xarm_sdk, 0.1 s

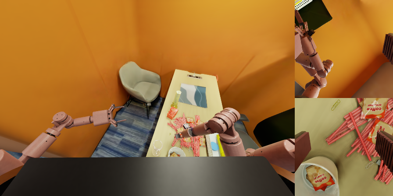R 312 -231 160, 28 7 -96, 23 -97 0, 68. L 408 141 284, 22 -98 0, 80 18 57, 81. Base. Camera 60 0 795, 69 0 -73, -1 -100 0
right.set_servo_cartesian([312.1, -230.9, 159.7, -179.7, -16.5, 13.0])
right.set_gripper_position(710)
left.set_servo_cartesian([408.0, 140.6, 284.5, 89.8, 55.4, 12.5])
left.set_gripper_position(846)
base.move(0.0, 0.0, 0.0)

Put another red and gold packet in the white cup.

right.set_servo_cartesian([325.3, -237.7, 161.6, -179.2, -18.6, 11.1])
right.set_gripper_position(713)
left.set_servo_cartesian([408.0, 140.5, 284.6, 89.8, 55.4, 12.6])
left.set_gripper_position(850)
